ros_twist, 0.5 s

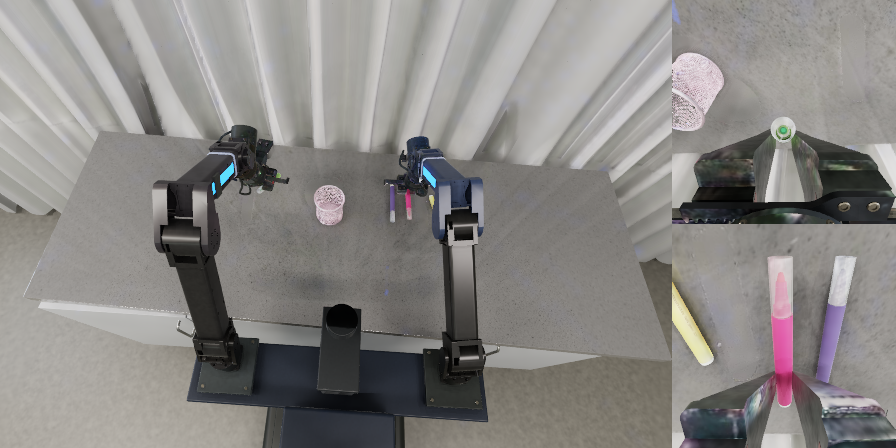R 536 -196 42, 24 1 -97, 0 100 1, 14. L 462 224 165, 35 -15 -93, 24 97 -7, 14. Camera -88 9 1015, 45 2 -89, 5 -100 1

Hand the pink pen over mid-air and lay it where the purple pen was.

right_twist: {linear: {x: 0.000, y: 0.000, z: 0.000}, angular: {x: 0.00, y: 0.00, z: 0.00}}
right_gripper: {position: 0.000}
left_twist: {linear: {x: -0.030, y: -0.130, z: 0.046}, angular: {x: 0.08, y: 0.33, z: 0.11}}
left_gripper: {position: 0.000}
